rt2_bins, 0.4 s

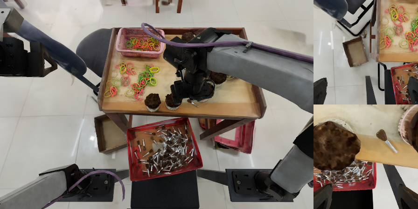R 274 -62 97, -6 -7 -100, 15 -99 5, 71. L 272 348 298, 45 -1 -89, 0 -100 2, 90. Camera 56 52 578, 38 0 -92, 0 -100 0

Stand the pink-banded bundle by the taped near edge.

0 150 99 127 128 130 128 19 128 128 128 128 128 128 0
